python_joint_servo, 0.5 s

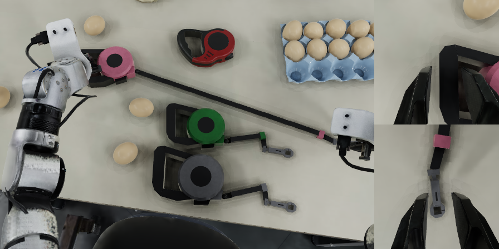R joints -72 -55 64 63 7 -16 71, 345 -296 28, 17 17 -97, 98 -10 15, 24. L joints -69 41 -15 51 -64 49 32, 435 275 36, 60 27 -76, 41 -91 0, 31. Camera 92 -5 685, 34 5 -94, 15 -99 0
right.servo_j([-1.261, -0.967, 1.113, 1.106, 0.125, -0.287, 1.245])
right.gripper.move(0.024)
left.servo_j([-1.212, 0.724, -0.270, 0.890, -1.121, 0.857, 0.558])
left.gripper.move(0.031)

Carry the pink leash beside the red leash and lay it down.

right.servo_j([-1.236, -0.944, 1.120, 1.128, 0.114, -0.297, 1.208])
right.gripper.move(0.011)
left.servo_j([-1.197, 0.698, -0.291, 0.931, -1.094, 0.804, 0.528])
left.gripper.move(0.019)
